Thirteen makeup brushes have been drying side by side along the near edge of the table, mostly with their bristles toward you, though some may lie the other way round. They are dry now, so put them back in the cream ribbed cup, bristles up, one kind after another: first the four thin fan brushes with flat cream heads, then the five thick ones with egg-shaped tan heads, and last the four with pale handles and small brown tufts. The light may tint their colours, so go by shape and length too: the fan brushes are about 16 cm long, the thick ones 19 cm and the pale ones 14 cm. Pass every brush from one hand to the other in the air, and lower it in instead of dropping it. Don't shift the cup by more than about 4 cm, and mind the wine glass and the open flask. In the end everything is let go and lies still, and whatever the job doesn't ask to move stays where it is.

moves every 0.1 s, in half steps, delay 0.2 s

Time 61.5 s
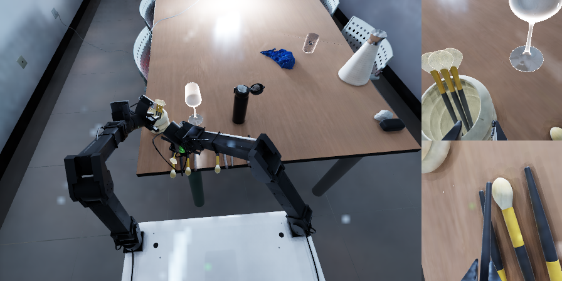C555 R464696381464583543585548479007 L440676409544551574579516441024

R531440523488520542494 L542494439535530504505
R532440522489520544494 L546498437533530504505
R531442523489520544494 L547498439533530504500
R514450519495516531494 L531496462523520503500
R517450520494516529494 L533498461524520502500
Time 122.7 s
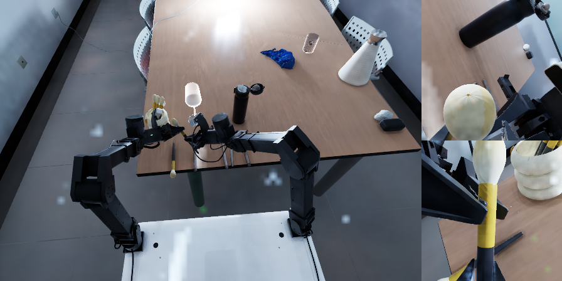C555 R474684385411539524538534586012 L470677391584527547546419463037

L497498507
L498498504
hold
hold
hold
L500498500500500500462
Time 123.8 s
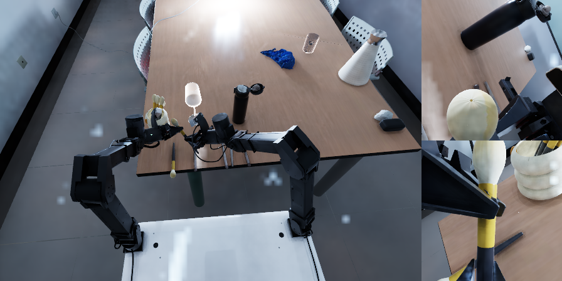C555 R474684385411539524538534586012 L469677392584527548547420463013

R500500500500500500516
R500500500500500500516
R500500500500500500513
hold
hold
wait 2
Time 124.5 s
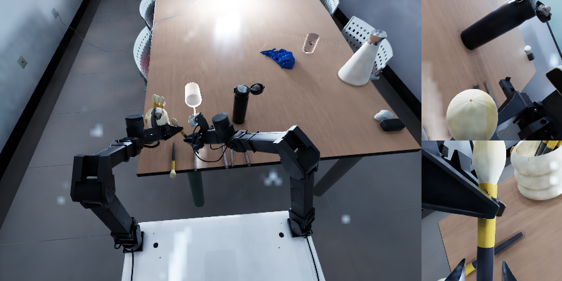C555 R474684385411539524538534586027 L469676392584527548547420463013

R508498498500506496500 L489490497503500505490
R515498493497514490500 L478478495503498510490
R514504492495524484500 L461462498505496520490
R509516488490532480500 L450454502508494528490
R506518491491526485500 L463472501504496521490
R503522493491528482500 L463478508503496524490
R497526490490532480500 L453474519503496528490
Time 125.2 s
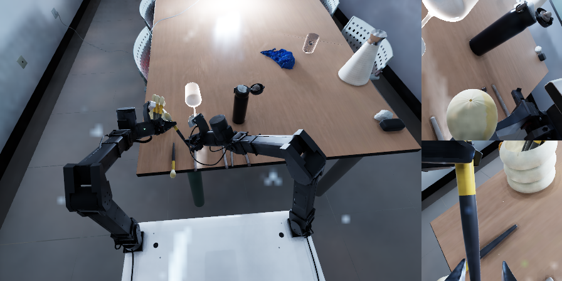C555 R475683382419548535553532579027 L461667393578536552559429461013

R498520497492526484500 L461478517505496523490
R490522492492526484500 L464488522501496525490
R489530493491532482500 L459484532502496529490
R494530494494528483500 L467484527503496524490
R491534489491528482500 L465490531503496524490
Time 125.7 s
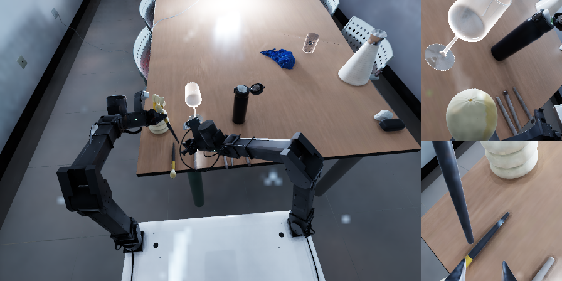C555 R473686380432557546569528567027 L453660398569547556571442461013

R485534491492532479500 L461488543502496527490
R492532498494528483500 L468490536505496523490
R488536488493528481500 L467492539504496526490
R482536490492534479500 L465490550503494528490
R493532497494530483500 L473494540503496524490
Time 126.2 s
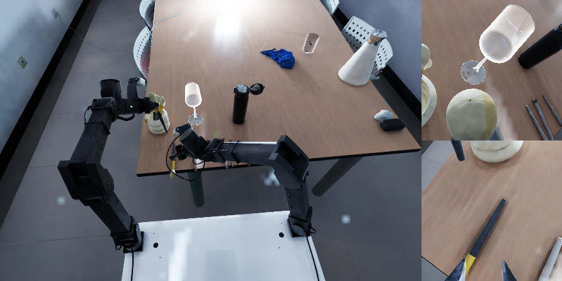C555 R467691377451568554584521551027 L445654408556557561583460461013

R490538487493530481500 L474500542501496525490
R485536491495532480500 L475502551503496528490
R495532496496528482500 L480506540503496524490
R497532488496524482500 L488512533503496520490
R496528493497524483500 L491512536503496520490
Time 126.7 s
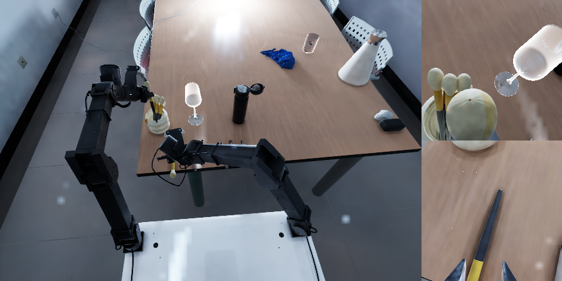C555 R461697374471576558594512532027 L438652419540564565591480464013

R498528497497524483500 L492514537503496520490
R500528493498520485500 L494516529502498515490
R505520497500516488500 L494512520502498511490
R506516499502512487500 L497510518501498509490
R506514499502512487500 L499510517501498506490
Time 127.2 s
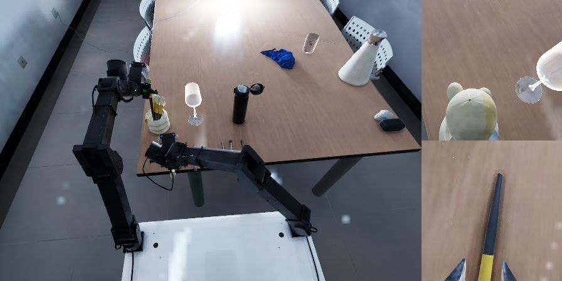C555 R458701372484580559598505519027 L437654426531567567593492465013

R505516497502512487500 L502514515500500507490
R505518497500512488500 L503514517500500507490
R506516499501512490500 L502514515502500508490
R509514499503510489500 L500512512501500506490
R510510501504506491500 L499508510
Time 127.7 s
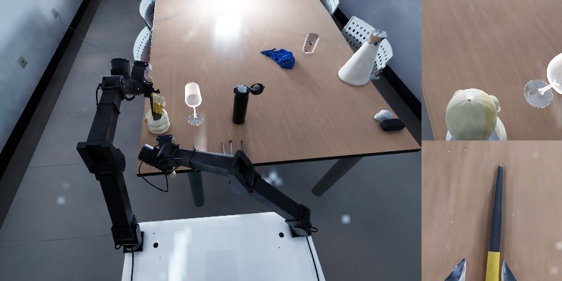C555 R455703371491581558599502512027 L437656429527568568594497466013

R513508502505504492500 L499504505
R512506504503504493500 L499504503
R510506505504504495500 L499502503
R510504505504504495500 L499502503
R509506504 L499504503
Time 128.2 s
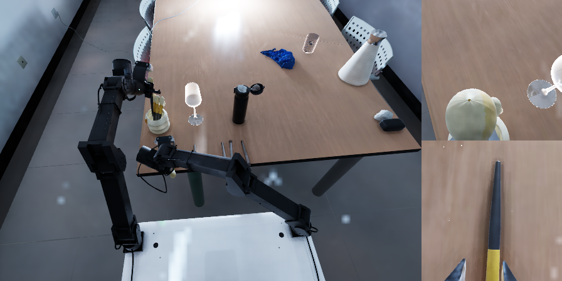C555 R456703371494581558599500511027 L437657430526568568594498466013

R505502501
hold
hold
hold
hold
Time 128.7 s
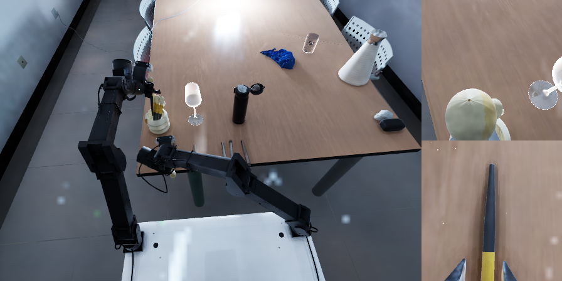C555 R457704372496580559600498509027 L437657430526568569594499466013

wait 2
R500508504 L501514497
R502514511 L500530496
R503522520 L500546493
R501526525 L500548493
R499526529 L500546493
